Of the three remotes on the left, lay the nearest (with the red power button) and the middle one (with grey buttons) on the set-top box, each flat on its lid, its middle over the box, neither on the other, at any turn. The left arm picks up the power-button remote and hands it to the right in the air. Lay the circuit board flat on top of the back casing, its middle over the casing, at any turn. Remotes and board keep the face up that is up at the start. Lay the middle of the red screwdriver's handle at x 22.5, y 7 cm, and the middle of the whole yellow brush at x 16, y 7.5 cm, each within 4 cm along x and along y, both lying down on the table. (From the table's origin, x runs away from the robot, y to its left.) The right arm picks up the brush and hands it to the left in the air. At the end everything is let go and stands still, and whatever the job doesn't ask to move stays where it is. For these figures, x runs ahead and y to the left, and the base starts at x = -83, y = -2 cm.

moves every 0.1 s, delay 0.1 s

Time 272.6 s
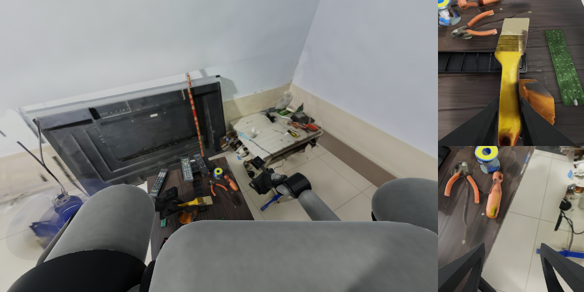C545 R546659346462579548578499563060e590603244 L463675323576561523529500404024e430594238

R508502508502506502500 L474504498500492501500
R502501501 L478504498500493500500
R501502498 L471505500501489499500
R502502499 L462507500500486500500
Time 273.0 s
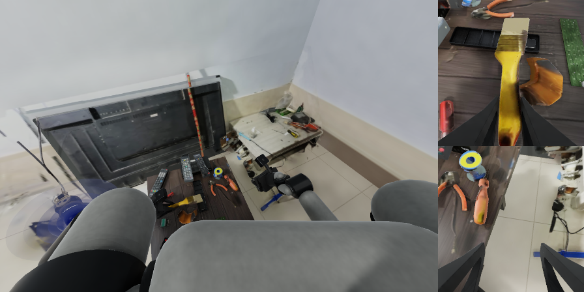C545 R549659349463577553582499558060e588605243 L451677322572561533541500409024e430593236

R502501499 L478504499500492500500e499499499
R502501499 L485505499501494499500
L481506501501493499500
L480508501500492500500
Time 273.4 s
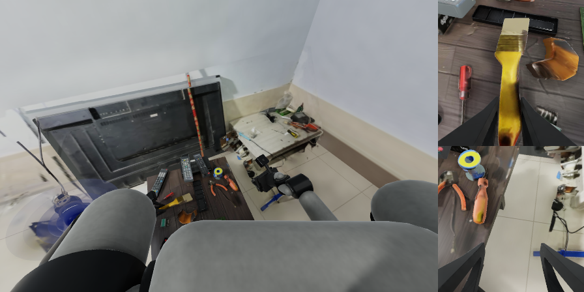C545 R549659349464577553582499557060e588605243 L440680321567562540552499415024e430593236

L487501506502495499500
L492501509503497500500
L496504508
L500505506
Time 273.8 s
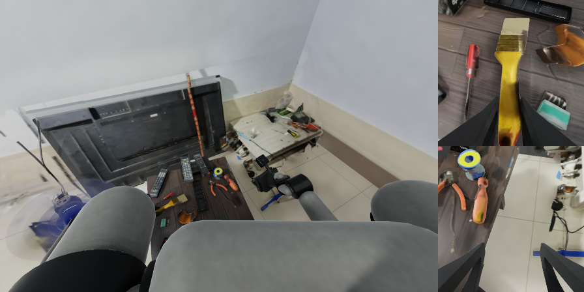C545 R549659349464577553582499557060e588605243 L435683321565562545558499418024e431595237

L501505504
L503503503
L503504503
L503505503
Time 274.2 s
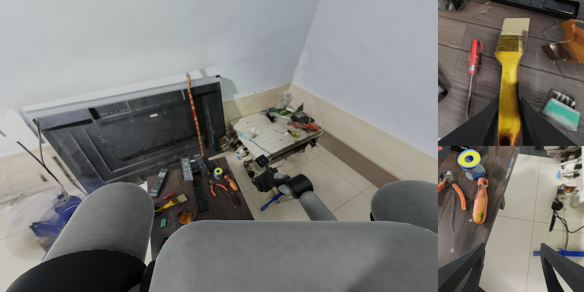C545 R549659349464577553582499557060e588605243 L435686321564562546559500419024e433596240

L503505503
L504501503
L503499503
L502498503
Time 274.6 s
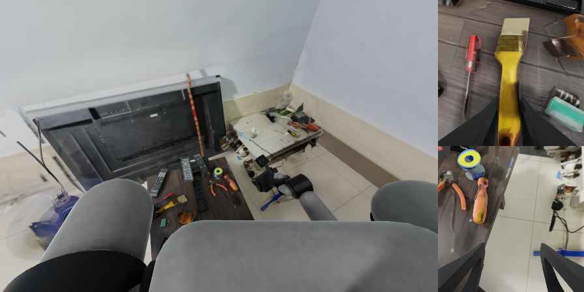C545 R549659349464577553582499557060e588605243 L435688321564561546559500419024e434597242

L502498503
L502499502
L502499502
L502499502
hold
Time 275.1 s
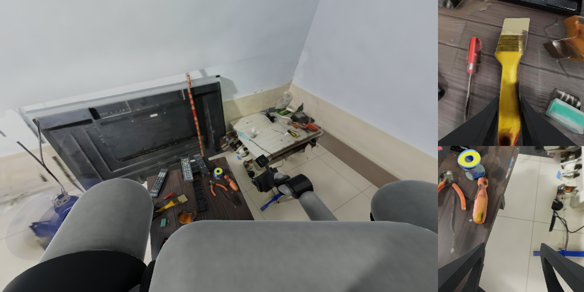C545 R549659349464577553582499557060e588605243 L435687322564561546558500419024e434597243

hold
hold
R500500500500500500495 L500500500500500500517
R500500500500500500495 L500500500500500500517
R500500501500500500495 L501499500500500500511
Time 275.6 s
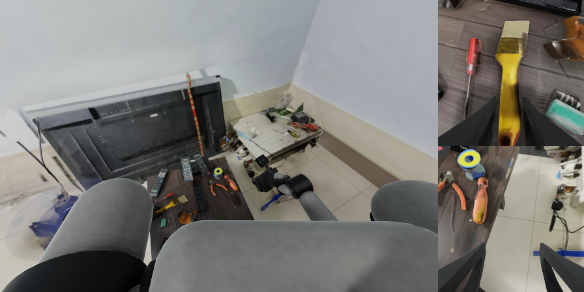C545 R549659349464577553582499557056e588605243 L435687322564561546558500419034e434597243

L500500500
L499501498
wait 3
R488503491498493499500 L499492500
R476505482497485497500 L500483500
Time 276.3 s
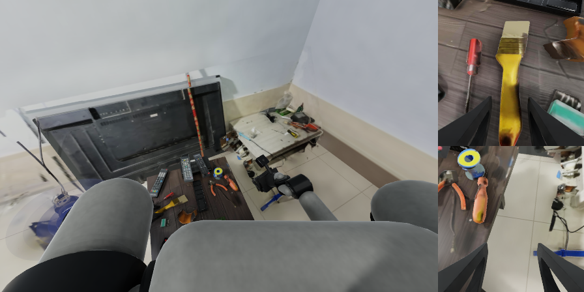C545 R548659348463577552581500558053e588604243 L436687322564561546558500419040e434597242

R472506478496481496500 L497472499
R477505481497482495500 L494467496
R488501492499489496500 L494479496
R488502491499490497500 L496480496
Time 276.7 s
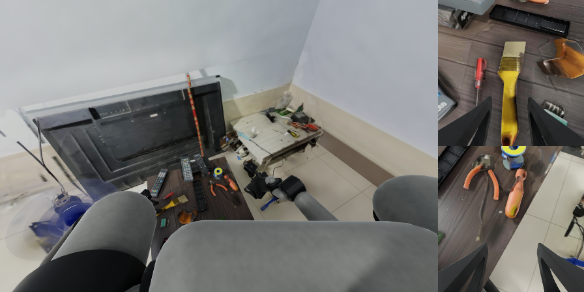C545 R537662340456581539567501575053e593601246 L436676323565561546558500418040e428592233

R484504487499486496500 L498472497
R483504487498488497500 L498473498
R484504488499487496500 L497488499
R480505485499484494500 L499499497
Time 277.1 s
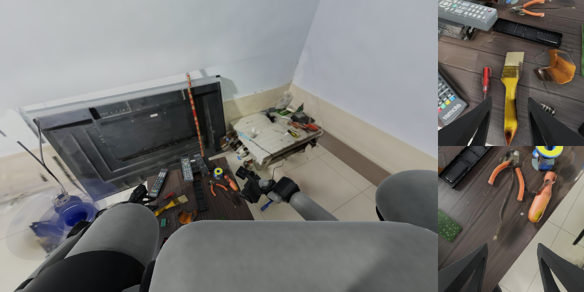C545 R530664335454584529554500584053e595599250 L435667323564561546558500418040e424587228

R474506480498481495500 L499502497
R475505482498482495500
R476505485500482494500
R473504485500482495500
